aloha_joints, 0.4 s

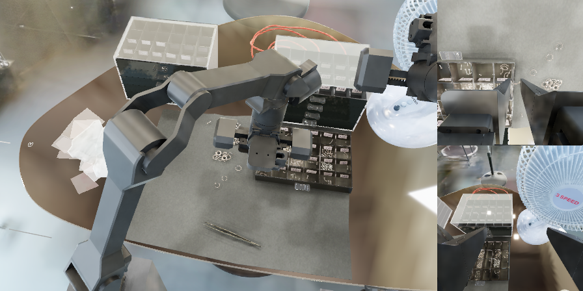R joints 0 70 74 -44 0 0, 356 -232 276, 77 -1 -64, -1 -100 0, 85. L joints -40 119 95 -68 0 140, 298 -17 51, -3 3 -100, -1 100 3, 12. Camera -119 -1 702, 55 9 -83, 16 -99 0
[-0.696, 2.077, 1.651, -1.184, -0.005, 2.436, 0.14, -0.006, 1.225, 1.291, -0.759, -0.002, 0.000, 0.99]

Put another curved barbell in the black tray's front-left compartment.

[-0.735, 2.098, 1.634, -1.139, 0.004, 2.410, 0.10, -0.006, 1.225, 1.291, -0.759, -0.002, 0.000, 0.99]
